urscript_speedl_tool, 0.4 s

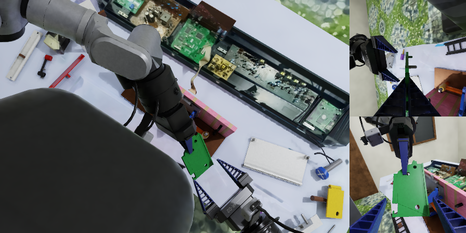R 85 761 -5, -64 -2 77, 75 21 63, 82. L 33 733 48, 33 67 -66, -55 71 44, 6. Camera 989, 0 98 18, 100 0 0

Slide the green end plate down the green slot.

speedl(in_tool([0.006, -0.002, 0.002, 0.00, 0.00, 0.00]), a=5) # right
rq_move(50) # right
speedl(in_tool([0.000, 0.000, 0.000, 0.00, 0.00, 0.00]), a=5) # left
rq_move(255) # left
